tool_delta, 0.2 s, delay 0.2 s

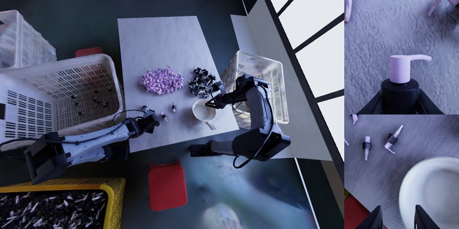R 267 551 242, -61 79 8, 67 46 59, 32. L -84 699 139, 15 94 31, 97 -7 -25, 29. Camera 745, 9 95 29, 100 -9 0

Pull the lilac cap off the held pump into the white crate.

R501500508505502496499 L550572495473513532471
